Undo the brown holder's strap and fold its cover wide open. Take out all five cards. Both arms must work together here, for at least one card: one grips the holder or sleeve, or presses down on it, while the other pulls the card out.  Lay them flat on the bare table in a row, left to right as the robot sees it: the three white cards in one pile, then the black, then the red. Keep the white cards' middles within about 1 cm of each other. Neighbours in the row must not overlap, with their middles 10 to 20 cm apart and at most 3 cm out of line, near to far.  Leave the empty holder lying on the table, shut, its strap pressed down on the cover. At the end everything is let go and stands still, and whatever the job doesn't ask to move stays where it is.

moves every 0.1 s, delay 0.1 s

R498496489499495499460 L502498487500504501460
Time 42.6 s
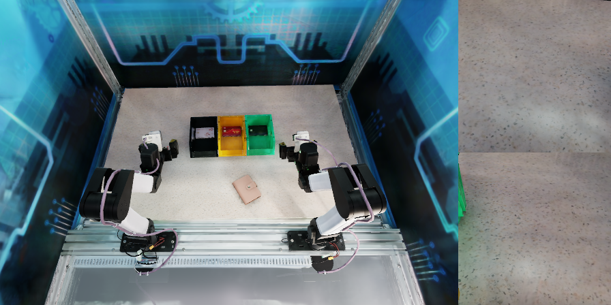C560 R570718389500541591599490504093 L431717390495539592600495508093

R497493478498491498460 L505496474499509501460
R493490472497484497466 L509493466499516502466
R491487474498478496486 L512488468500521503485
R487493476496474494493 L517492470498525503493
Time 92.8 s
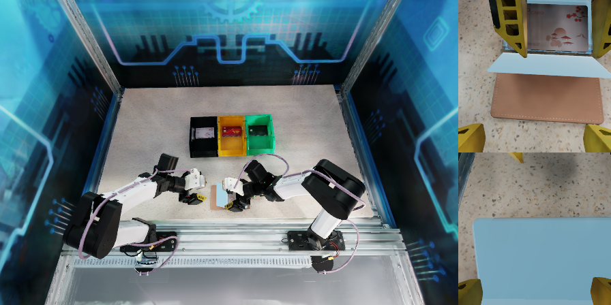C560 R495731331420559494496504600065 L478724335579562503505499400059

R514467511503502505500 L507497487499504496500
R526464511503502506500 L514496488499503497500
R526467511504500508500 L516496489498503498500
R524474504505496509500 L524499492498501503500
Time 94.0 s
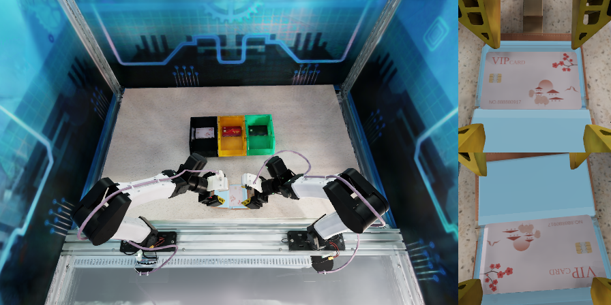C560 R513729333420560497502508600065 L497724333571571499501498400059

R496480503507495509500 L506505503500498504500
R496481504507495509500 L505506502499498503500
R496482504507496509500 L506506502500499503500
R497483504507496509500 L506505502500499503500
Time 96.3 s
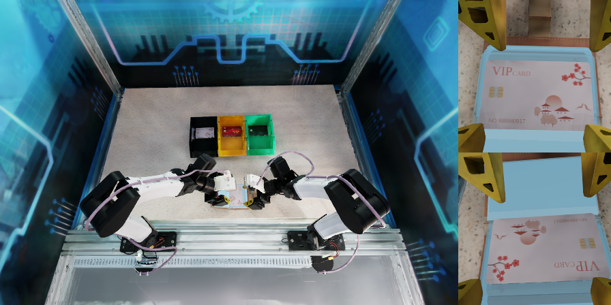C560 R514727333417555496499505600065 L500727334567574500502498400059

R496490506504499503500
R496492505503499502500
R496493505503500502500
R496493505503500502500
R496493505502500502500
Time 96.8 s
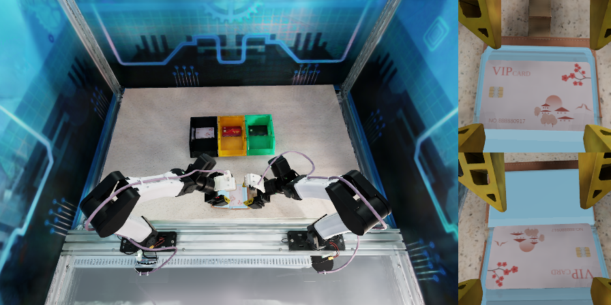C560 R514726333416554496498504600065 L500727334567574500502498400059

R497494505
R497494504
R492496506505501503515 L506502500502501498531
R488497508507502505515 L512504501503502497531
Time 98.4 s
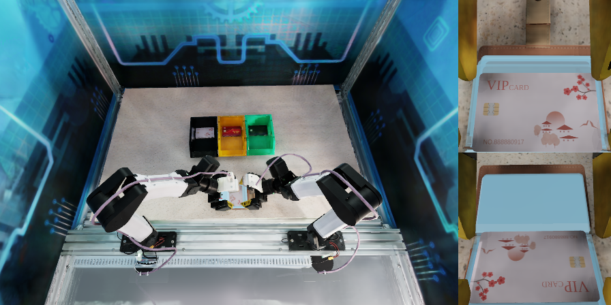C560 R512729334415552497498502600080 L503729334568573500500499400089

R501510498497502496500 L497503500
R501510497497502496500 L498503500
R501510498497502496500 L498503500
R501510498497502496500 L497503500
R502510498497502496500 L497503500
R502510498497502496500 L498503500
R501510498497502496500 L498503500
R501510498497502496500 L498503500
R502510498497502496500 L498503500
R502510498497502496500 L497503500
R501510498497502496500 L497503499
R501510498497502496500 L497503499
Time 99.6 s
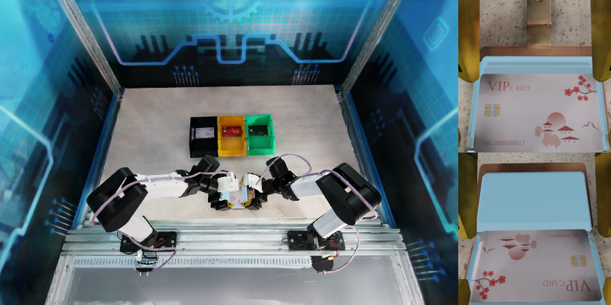C560 R512729334415552497498502600080 L503729334568573500500500400089

R502510498497502496500 L497504499
R502510498497502496500 L497504498
R502510498497502496500 L497504498
R501510498497502496500 L496504498
R502510498497502496500 L496504498
R502510498497502497500 L496504498
R502510498497502497500 L496504498
R502510498498502497500 L496504498
R501509499498502497500 L496504498
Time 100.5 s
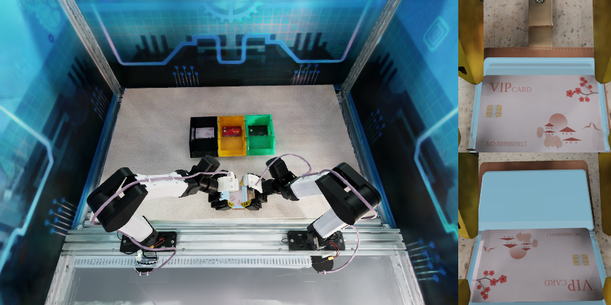C560 R512729334415552497498502600080 L503729334568573500501500400089

R502509499498502497500 L497504498
R501508499498502497500 L497503498
R501508499498502497500 L499501499
R502508499498502497500
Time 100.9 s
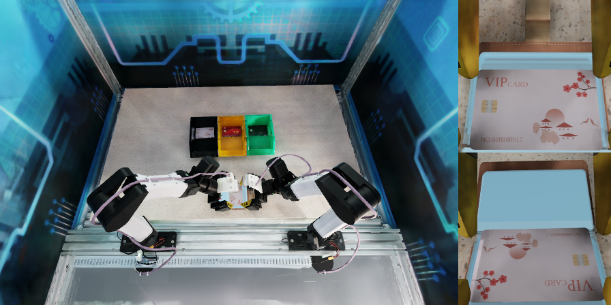C560 R512729334415552497498502600080 L503730334568574500501499400089

R502508499498502497500
R503512497497502495500
R504515496496503494500
R505515496496503494500
R506517495495503493500
R508520494494503492500
R509522494493504491500
R511524493493504490500
R511524493493504490500
R511524492492504490500
R511523492492504490500
R511523492493504490500
R511524492493504490500
R511523492492504490500
R511524492492504490500
R511524492493504490500
R511523492493504490500
R511523493493504490500
R511524492492504490500
R511523492493504490500
R511524492493504490500
R511524492492504490500
R511523492492504490500
R511523492493504490500
R511524492493504490500
R511523492493504490500
R511523492492504490500
R511523492492504490500
R511523492493504490500
R511523492493504490500
R511524492492504490500
R511523492493504490500
R511524492493504490500
R515531489490505487500 L500500500
R518537487488506484500 L500501500
R519537486488506484500
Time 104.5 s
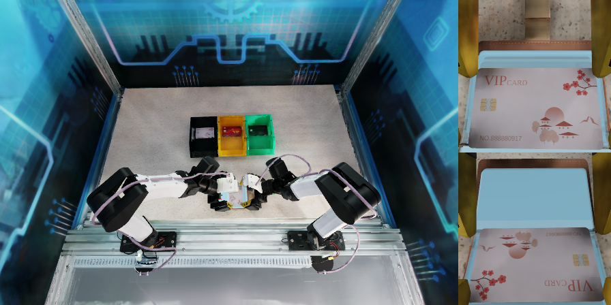C560 R511729334415552497498502600080 L503730334568574500501499400089

R521540484487506483500 L500502500499500500500
R524543482486507481500 L500502500
R525545482485507480500 L500502500
R527547480484507479500 L500503499
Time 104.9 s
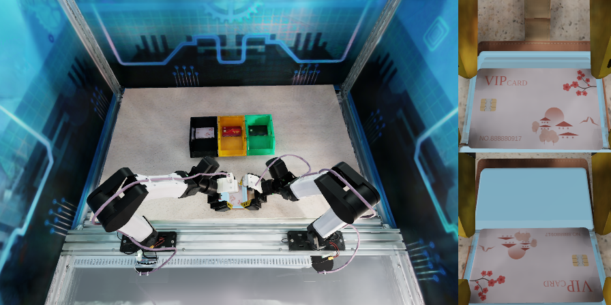C560 R511729334415552497498502600080 L503730334568574500501499400089

R529549479484508478500 L499503499
R531551478483508476500 L499504499498500501500
R531551477483508476500 L499504499
R533553476482508475500 L498504499
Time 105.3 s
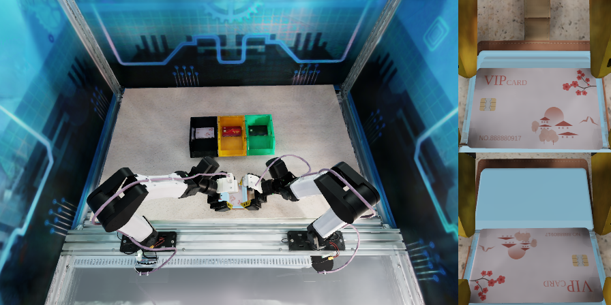C560 R511730334415552497498501600080 L502730334567574500501499400089

R535555475481509474500 L497504499
R535555475481509474500 L497504498
R535555475481509474500 L498504498
R535555475481509474500 L498504499
R535555475481509474500 L498504499
R535555475481509474500 L498504499
R535555475481509474500 L498503499
R535555475481509474500 L498504499
R535555475481509474500 L498504499
R535555475481509474500 L498504499
R535555475481509474500 L498503499
R535555475481509474500 L498503499
R535555475481509474500 L498503499
R535555475481509474500 L498504499
R535555475481509474500 L498503499
R535555475481509474500 L498503499
R535555475481509474500 L499503498
R535555475481509474500 L499503498
R535555475481509474500 L499503498
R535555475481509474500 L499503498
R535555475481509474500 L499503498
R535555475481509474500 L499503498
R535555475481509474500 L499503499
R535555475481509474500 L499502499
R535555475481509474500
R535555475481509474500
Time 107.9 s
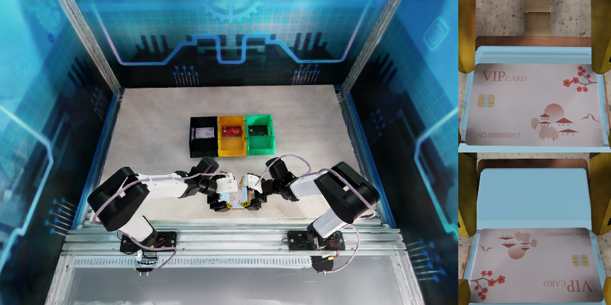C560 R511730334415552497498501600080 L502731334567574499501498400089

R535555475481509474500
R535555475481509474500
R535555475481509474500 L499502499
R535555475481509474500 L499502499499500501500
R535555475481509474500 L499502499
R535555475481509474500 L499502499
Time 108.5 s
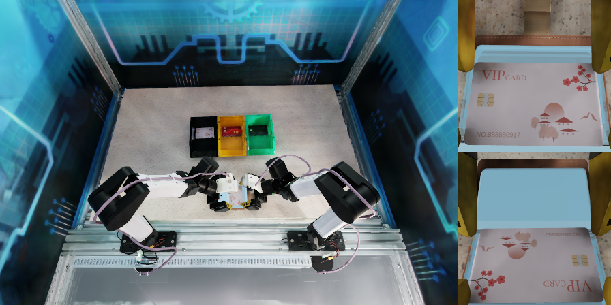C560 R511730334414552497497501600080 L502731333567574499501498400089

R535555475481509474500 L499502499
R535555475481509474500 L499502499
R535555475481509474500 L499502499
R535555475481509474500 L499502499
R535555475481509474500 L499502499
R535555475481509474500 L499502499
R535555475481509474500 L499502499
R535555475481509474500 L499502499
R535555475481509474500 L499501499
R535555475481509474500
R535555475481509474500
R535555475481509474500
R535555475481509474500
R535555475481509474500
R535555475481509474500
R535555475481509474500
R535555475481509474500
R535555475481509474500
R535555475481509474500
R535555475481509474500 L500501499
R535555475481509474500 L500501500
R535555475481509474500 L500501500
R535555475481509474500 L499502500
R535555475481509474500 L499502500
R535555475481509474500 L499502499
R535555475481509474500 L499502499
R535555475481509474500 L499502499
R535555475481509474500 L499502499
R535555475481509474500 L499502499
R535555475481509474500 L499502499
R535555475481509474500 L499502499
R535555475481509474500 L498502499
R535555475481509474500 L498503499
R535555475481509474500 L498503499
R535555475481509474500 L498503499499500501500
R535555475481509474500 L498503499
R535555475481509474500 L498503499
R535555475481509474500 L498503500
R535555475481509474500 L499502500
R535555475481509474500 L499502500
R535555475481509474500 L499502500
R535555475481509474500 L499502500
R535555475481509474500 L499502500
R536557474480509473500 L499502500
R537559473480509472500 L498503500
R537558473480509472500 L498503500
R537558473480509473500 L498503500
R537557474480509473500 L498503500
R537558474480509473500 L498503499
R537557473480509472500 L498503499
R537557473480509472500 L498503499
R537556474480509472500 L498503499
R537557473480509472500 L498503499
R537557473480509472500 L498503499
R537558473480509472500 L498503499
R537558473480509472500 L498503499
R537557473480509472500 L498503499
R537557473480509472500 L498503499
R537557473480509472500 L498503499
R537558473480509472500 L498503499
R537557473480509472500 L498503499
R537557473480509472500 L498503499
R537557473480509472500 L498503499
R500500500500500500500 L500500500500500500500
hold
R502503499
R503505498498501498500
R503505498498501498500
R502505498498501497500
R502505498498501497500
R503505498498501497500
R503505498498501497500
R506511496496502495500 L498503499499500501500
R509517494494503493500 L496505498499499502500
R509517494494503492500 L496505498
R511521492492503491500 L494506498498499503500
R514524491491504489500 L493508497498499504500
R515527490491504488500 L492509497498499505500
R515526490491504488500 L492509497498499504500
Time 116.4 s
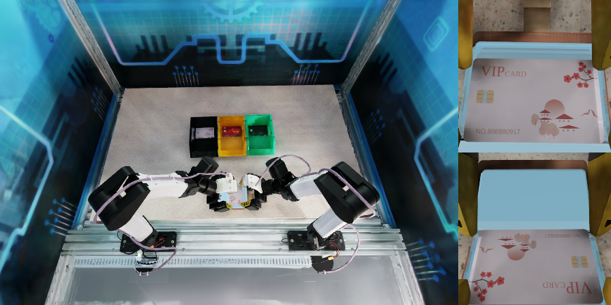C560 R511729334414552498497501600080 L501732333567575499501497400089

R516528489490504487500 L491509496498499505500
R518530488489505486500 L491510496497499505500
R519533486489505485500 L490511495497498506500
R520535485488505484500 L489512495497498506500
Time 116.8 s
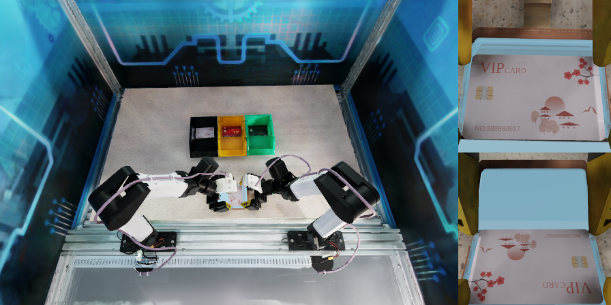C560 R511730334414552498497500600080 L501732333566575499501497400089

R520534484488505485500 L490511495497499505500
R521534485488505485500 L491510495497499505500
R521534485488505485500 L491510495497499505500
R520534485488505485500 L491510495497499505500
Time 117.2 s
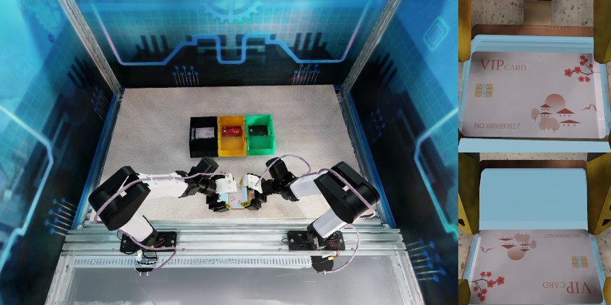C560 R511730334414552498497500600080 L501732334566575499502497400089

R520534484487505485500 L491510495497499505500
R520534484487505485500 L491510495497499505500
R520534484488505485500 L491510495497498505500
R520534484488505485500 L491510495497498505500
R520534484488505485500 L491510495497499505500
R522538483487505483500 L492509495498499504500
R524541482485506482500 L493507496498499503500
R527543481485506480500 L494506497498499503500
R528545480484507479500 L495505497499499502500
R530548478483507478500 L496503498499499501500
R531550477482507477500 L497502498500500500500
R532550477483507477500 L497502498
R531550476483507477500 L498501499
R531550476483507477500 L499500499500500499500
R531550477483507477500 L500498500
R532550477483508477500 L500497500501500498500
R532550477483508477500 L501497500
R532550477483507477500 L502497500
R532550477483507477500 L503496500
R532550477483507477500 L504496500
R531550477482507477500 L504496500
R531550476482507477500 L503496501
R531550476482507477500 L503496502
R531550476482507477500 L503496502
R531550477483507477500 L503496501
R531550477483507477500 L503496501
R531550477483507477500 L503496501
R532550477483508477500 L503496502
R532550477483507477500 L503496502
R532550477483508477500 L503496502
R532550477483507477500 L503496501
R531550477483507477500 L503496501
R531550477483507477500 L503496502
R531550477482507477500 L503496502
R532550477483508477500 L503496502
R532550477483508477500 L503496502
R531550477483507477500 L503496502
R532550477483507477500 L503496502
R532550477483507477500 L503496502
R531550477483507477500 L502496502
R531550476482507477500 L502496502
R531550477482507477500 L502497502
R532550477482508477500 L502497502
R531550477483507477500 L502497502
R531550476483507477500 L502497502
R531550477483507477500 L503496502
R532550477483508477500 L503495502
R532550477483508477500 L504494502
R532550477483507477500 L504494502502501498500
R532550477483508477500 L504494502502501498500
R532550477483507477500 L504494502502501498500
R531550477483507477500 L504494502502501498500
R532550477483507477500 L504494502502501498500
R531550477482507477500 L504494502502501498500
R531550477482508477500 L504494502502501498500
R531550476482507477500 L504494502
R531550477483507477500 L504494502
R532550477483507477500 L504494502
R531550477483507477500 L504494502
R531550477482507477500 L503495502
R531550477482507477500 L502496502
R532550477482508477500 L502496502
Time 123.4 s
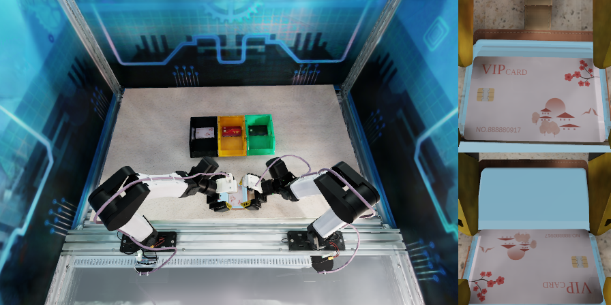C560 R511730334414552498497500600080 L501732334567575499502498400089

R531550476482507477500 L501497502
R531550476483507477500 L501497502
R531550477483507477500 L501497502
R532550477483507477500 L501497501
R532550477483508477500 L501497501
R531550477482507477500 L501497501
R531550477483507477500 L501497501
R532550477483507477500 L501498501
R531550477483507477500 L501498501
R531550477482507477500
R531550476482507477500
R531550477482507477500
R531550477482507477500
R531550477483507477500 L500501500
R531550476483507477500 L499502499
R531550476482507477500 L499503498
R532550477483508477500 L499503498499501501500
R532550477483508477500 L499503498
R532550477483507477500 L499504498
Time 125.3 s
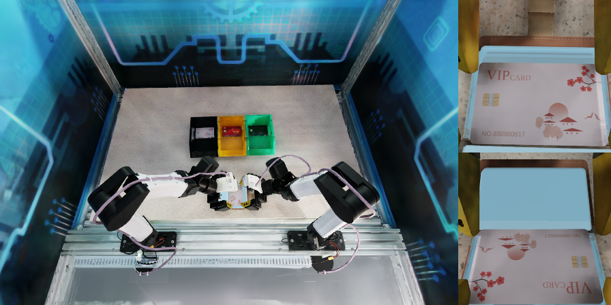C560 R511730334414552498497500600080 L502731334567574500501499400089

R532550477483508477500 L498504498
R532550477483507477500 L498504498
R531550477483507477500 L498504498
R532550477483507477500 L498504498
R531550477482507477500 L498504498
R531550477482507477500 L498504498
R531550476482507477500 L498504498
R531550476482507477500 L498504498
R531550477483507477500 L498504498
R531550477483507477500 L498504498
R531550477483507477500 L498504498
R531550477483507477500 L498504499
R532550477482508477500 L498504499
R532550477483508477500 L498503499
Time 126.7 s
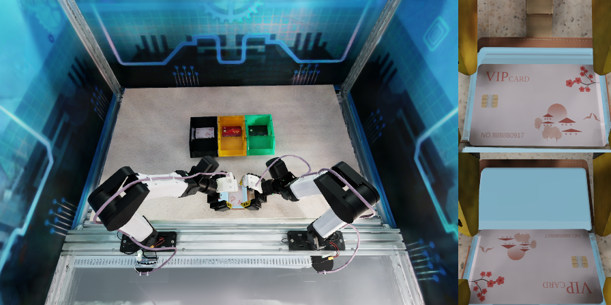C560 R511730334414552498497500600080 L502731334567574499501498400089

R532550477483507477500 L499502499
R531550477483507477500 L499502499
R531550477483507477500 L499502499
R531550477482507477500 L499502499
R532550477482508477500 L499502499
R532550477482508477500 L499502499
R531550476483507477500 L499502499
R531550476483507477500 L499502499
R531550477483507477500
R532550477483508477500
R532550477483508477500
R532550477483508477500
R532550477483508477500
R532550477483508477500 L499502499
R532550477483508477500 L498502499
R532550477483508477500 L498503499499499501500
R532550477483508477500 L498503499
R532550477483508477500 L498503499
R532550477483508477500 L498503499
R532550477483508477500 L498503499
R532550477482508477500 L498503499
R532550477483508477500 L498503499
R532550477483508477500 L498502499
R531550477483507477500 L498503499
R532550477482508477500 L498502499
R532550477483508477500 L498502499
R532550477483507477500 L498502499
R531550477483507477500 L498502499
R531550477483507477500 L498502499
R531550477482507477500 L498502499
R532550477482508477500 L498502499
R531550477482508477500 L498502499
R531550477483507477500 L498502499
R531550477483507477500 L498502499
R532550477483507477500 L498502500
R531550477483507477500 L498502500
R531550477482508477500 L499502500
R531550477482508477500 L499502500
R532550477483508477500 L499502500
R532550477483507477500 L499502500
R532550477483508477500 L499502500
R531550477483507477500 L498502500501501500500
R531550477483507477500 L498502500
R532550477483508477500 L498502500
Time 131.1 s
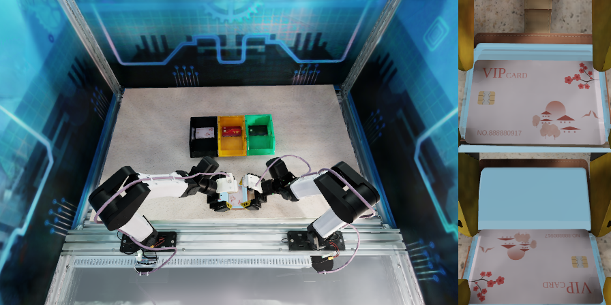C560 R511730334414552498497500600080 L502732334567574499501498400089

R532550477483508477500 L497502500
R532550477483508477500 L497502499
R532550477483508477500 L498502499
R532550477483507477500 L498502499
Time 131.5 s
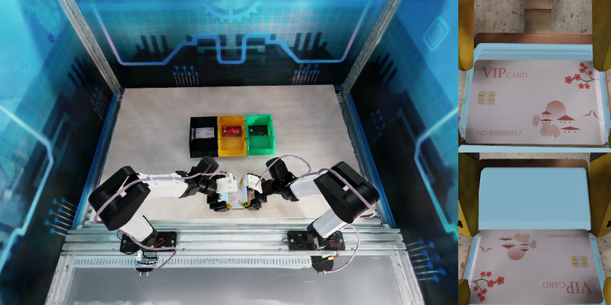C560 R511730334414552498497500600080 L502732334567574499501498400089

R532550477483507477500 L498502499
R531550477483507477500 L498502499
R531550477482507477500 L498502499
R531550477482507477500 L497502499
R531549477482508477500 L497502500
R531550476482507477500 L497502499
R531550477483507477500 L498502499501502501491
R531550477483507477500 L498502499501502501491
R531550477483507477500 L498502499501502501495
R532550477483508477500 L498502500
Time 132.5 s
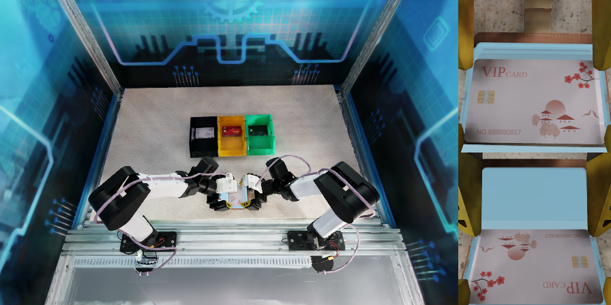C560 R511730334414552498497500600080 L502732334567574499501498400084

R532550477482508477500 L498502500
R532550477483507477500 L498502500
R531550477483507477500 L498502500501501501507
R531550477483507477500 L498502500
R531550477482507477500 L498502500
R532550477482508477500 L498502500
R531550477482507477500 L498501500
R531550477483507477500 L499501500
R531550477483507477500 L500500499
R531550477483507477500 L500499500
R531550477483507477500
R531550477482507477500
R531550477482507477500
R531550477483507477500
R531550477483507477500
R531550477482507477500
R531550477482508477500
R531550477482507477500
R531550477483507477500 L500498500
R531550477483507477500 L499498501
R531550477483507477500 L498498501
R532550477483508477500 L497498500
R532550477483508477500 L495498500
R532550477483508477500 L493499500
R532550477483507477500 L491500499
R531550477483507477500 L488500498
R531550477483507477500 L488500498
R531550477482507477500 L486500498
R532550477482508477500 L484501498
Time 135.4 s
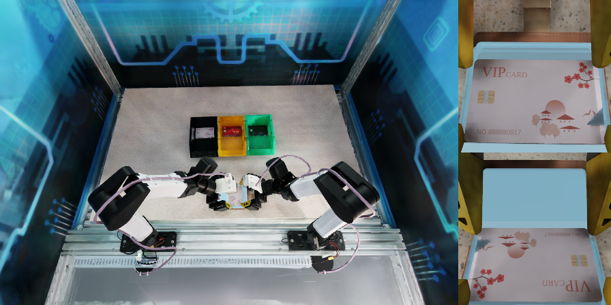C560 R511730334414551498497500600080 L501732334568573499500498400084

R532550477482508477500 L483501498
R531550477483507477500 L485501499
R532550477483507476500 L487501499
R532550477482508476500 L489501499
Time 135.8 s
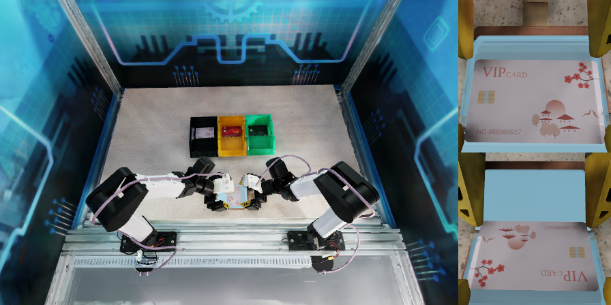C560 R511730334414551497497500600080 L499732334569573498499499400084

R532550477482508476500 L489501499
R532550477482508476500 L489501499
R532550477482508476500 L489501499
R532550477483508476500 L489501499
R532550477482508476500 L491501499
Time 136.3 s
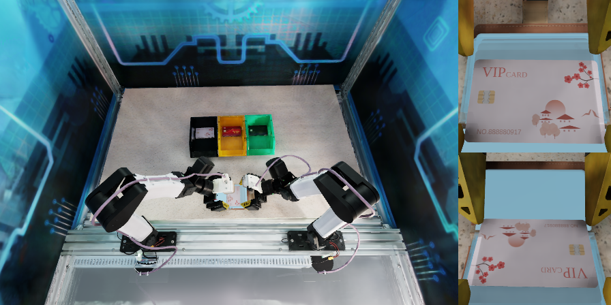C560 R511729334414551497497500600080 L498732333568573499499499400084

R532550477482508476500 L495501499
R532550477482508476500 L498501499
R532550477482508476500
R532550477482508476500
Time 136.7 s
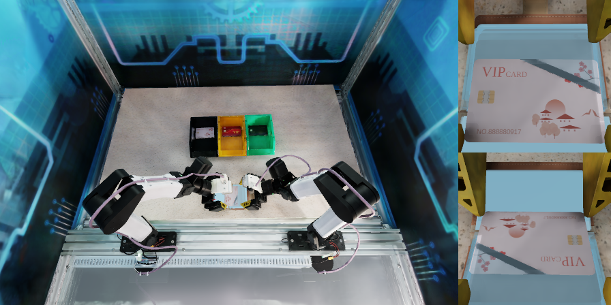C560 R511730334414551497497500600080 L497731333567574499500499400084

R532550477482508476500 L497500499
R532550477482508476500 L495500499
R532550477482508476500 L492500499
R532550477482508476500 L491500500
R532550477482508476500 L490500500
R532550477482508476500 L489500500
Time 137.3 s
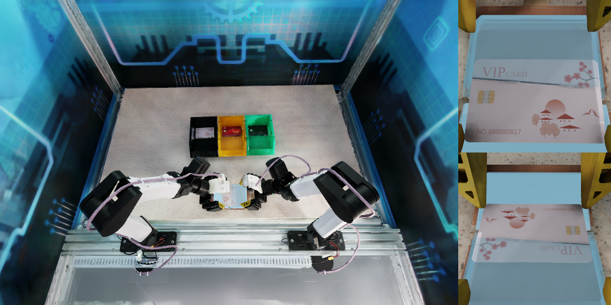C560 R511730334414551497497500600080 L494731333567574499500499400084

R532550477482508476500 L488500500
R532550477482508476500 L488500500
R532550477482508476500 L489500500
R532550477483508477500 L491499500
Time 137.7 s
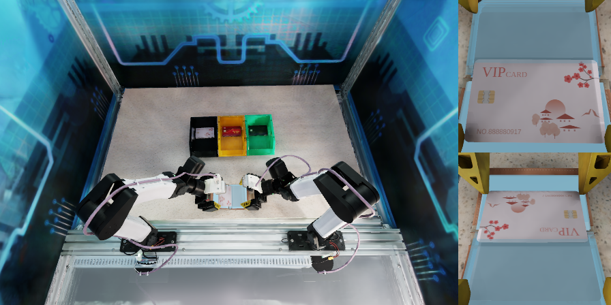C560 R511730334414551497497500600080 L489731333567575499500499400084

R532550477483508477500 L493499500
R532550477483508477500 L494498500
R532550477482508477500 L494497501
R532550477482508477500 L494496502
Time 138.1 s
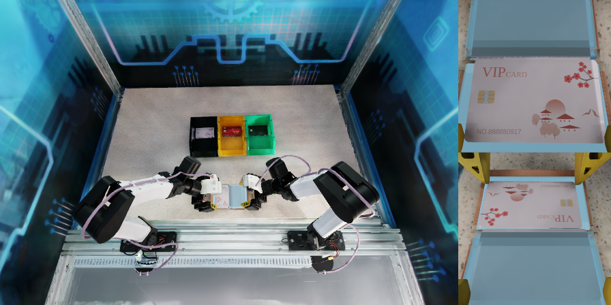C560 R511730334414551497497500600080 L487731333566575499500499400084

R532550477482508477500 L498496502
R532550477482508477500 L501496502
R531550477482507477500 L504496503501501497500
R531550477482507477500 L505496503501500497500
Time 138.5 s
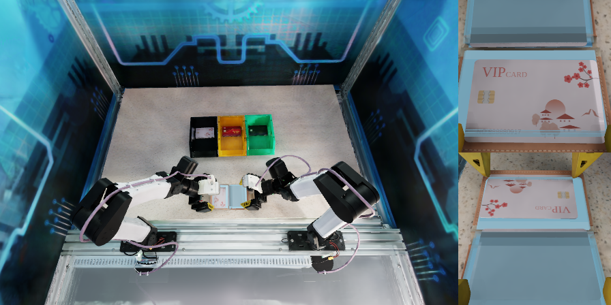C560 R511730334414551497497500600080 L485731332565576498499499400084

R531550476482507477500 L505496504501500497500
R531550476482507477500 L505496504501500497500
R531550476482507477500 L505495504501500497500
R531550476482507477500 L505495504501500497500
R531550476482507477500 L505495504501500497500
R531550477482507477500 L505495504501500497500
R532550477482507477500 L505495504501500497500
R531550477482507477500 L505495504501500497500
R531550476482507477500 L505496504501500497500
R531550476482507477500 L505496503501500497500
R531550476482507477500 L505496503501500497500
R531550476482507477500 L505496503
R531550476482507477500 L505496503
R531550477482507477500 L505496502
R532550477482507477500 L504496502
R531550477482507477500 L504497502
R531550476482507477500 L504497503
R531549476482507477500 L505497502
R531549476482507477500 L505497502
R531550476482507477500 L504497502
R531550476482507477500 L504497502
R524537482486506481485 L504490502
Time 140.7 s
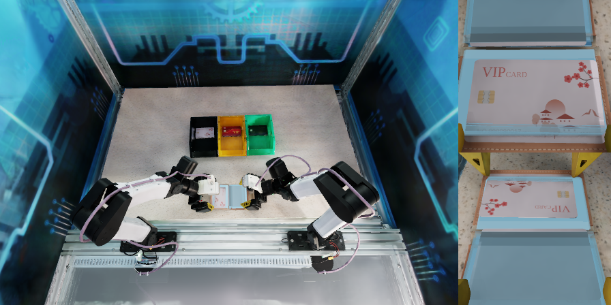C560 R511730334414551497497500600077 L485731332565576498499499400084

R518524487490504486485 L504484502
R516521489491504488491 L505481503
R509509495494503493500 L506477504501500497500
R501497500498501498500 L507472507501500497500
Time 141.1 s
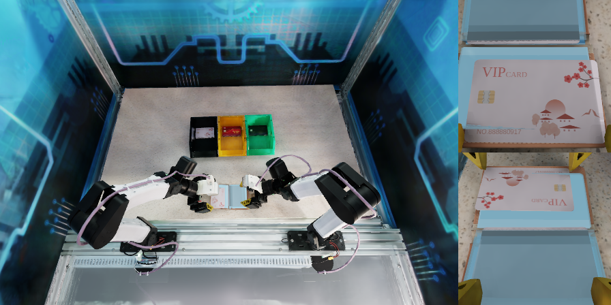C560 R512729334415552498497501600065 L483729331564577497499497400084

R499494502499501499500 L508473508502500496500
R500492501495503493500 L506472515503496496500
R500488502491504488500 L504472522504492495500
R501485502488506483500 L504475527504485495500
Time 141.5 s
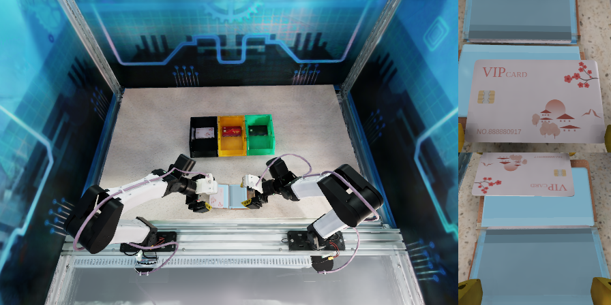C560 R511726335417556497498504600065 L482726332564577498502495400084

R503487500485507479500 L504478529505479495500
R511494495489506484500 L504482528504474496500
R516497493493504491500 L504485529505471495500
R518499492498502497500 L504489529505470495500
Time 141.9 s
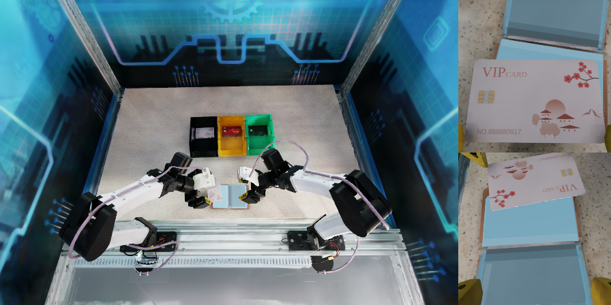C560 R511721335422563495502510599065 L480724336562578510521496402084

R516499495501501501500 L505489530506470495500
R515503495503499503500 L506487532507469494500
R512505494504498505500 L506485533508469494500
R508503496505497506500 L506484533508468493500
